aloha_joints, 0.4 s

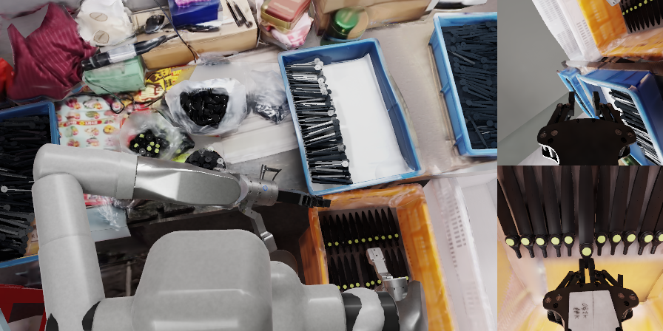R joints -41 22 16 -82 -3 39 29, 52 -433 -255, 5 1 -100, 10 -99 0, 6. L joints -82 16 110 -107 39 -4 -10, 258 -224 159, -4 -88 -47, 44 41 -80, 27. Camera 25 -38 1141, 32 -2 -95, -3 -100 1
[-1.425, 0.280, 1.912, -1.866, 0.682, -0.063, -0.174, 0.38, -0.713, 0.376, 0.274, -1.424, -0.061, 0.681, 0.500, 0.09]

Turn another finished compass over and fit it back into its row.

[-1.425, 0.280, 1.911, -1.865, 0.682, -0.063, -0.174, 0.40, -0.682, 0.372, 0.262, -1.375, -0.064, 0.657, 0.490, 0.00]
